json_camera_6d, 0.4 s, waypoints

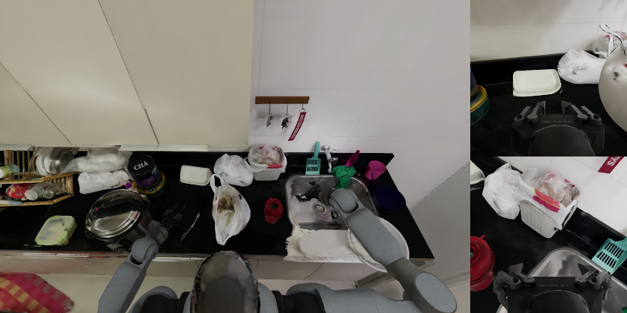R 352 172 1141, -26 -3 96, 79 -57 20, 102. L -285 262 1142, 30 -44 85, 95 24 -21, 32. Camera 1164, -2 -65 -76
{"right": {"position": [0.352, 0.172, 1.141], "rotation": [-0.549, -0.818, -0.173, 0.793, -0.575, 0.200], "gripper": 0.102}, "left": {"position": [-0.285, 0.262, 1.142], "rotation": [0.111, -0.867, -0.487, 0.947, 0.241, -0.213], "gripper": 0.032}}

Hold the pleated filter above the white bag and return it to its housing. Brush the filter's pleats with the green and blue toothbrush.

{"right": {"position": [0.273, 0.205, 1.110], "rotation": [-0.828, -0.561, -0.015, 0.534, -0.796, 0.284], "gripper": 0.102}, "left": {"position": [-0.258, 0.347, 1.122], "rotation": [0.213, -0.890, -0.403, 0.907, 0.333, -0.256], "gripper": 0.031}}
